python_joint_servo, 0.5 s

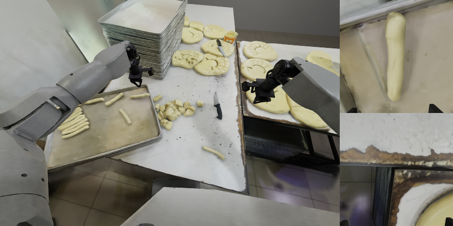R joints -41 -63 45 101 25 -35 87, 572 -377 251, 13 -5 -99, 99 -9 13, 65. L joints 63 44 -68 -75 -17 31 85, 690 283 213, 2 0 -100, -100 -7 -2, 50. Torso joints -68. Base. Head 2 60. Camera 156 64 765, 50 2 -87, 4 -100 0
right.servo_j([-0.713, -1.102, 0.794, 1.768, 0.436, -0.602, 1.516])
right.gripper.move(0.065)
left.servo_j([1.094, 0.773, -1.192, -1.305, -0.303, 0.548, 1.485])
left.gripper.move(0.050)
torso.move(-0.068)
base.move(0.000, 0.000, 0.000)
head.move(0.043, 1.054)

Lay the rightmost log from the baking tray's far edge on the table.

right.gripper.move(0.067)
left.servo_j([1.102, 0.774, -1.221, -1.303, -0.278, 0.548, 1.479])
left.gripper.move(0.051)
head.move(0.040, 1.054)
